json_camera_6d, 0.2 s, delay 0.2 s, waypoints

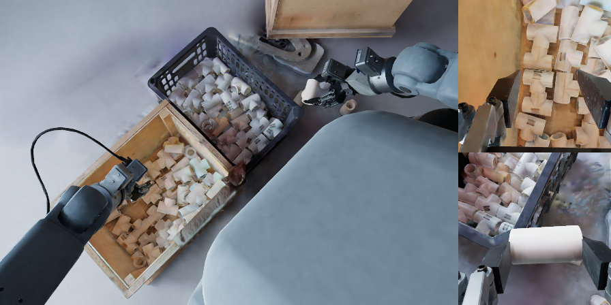R 219 -165 992, -56 2 83, 30 -93 23, 60. L -241 63 1008, 16 -18 97, 75 67 0, 52. Camera 1188, 0 -21 -98
{"right": {"position": [0.219, -0.165, 0.992], "rotation": [-0.769, -0.375, -0.518, 0.300, -0.927, 0.225], "gripper": 0.060}, "left": {"position": [-0.241, 0.063, 1.008], "rotation": [0.647, -0.724, -0.239, 0.745, 0.667, -0.004], "gripper": 0.052}}

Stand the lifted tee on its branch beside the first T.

{"right": {"position": [0.252, -0.159, 1.044], "rotation": [-0.745, -0.475, -0.469, 0.419, -0.879, 0.225], "gripper": 0.020}, "left": {"position": [-0.249, 0.077, 1.033], "rotation": [0.666, -0.723, -0.182, 0.737, 0.675, 0.016], "gripper": 0.052}}
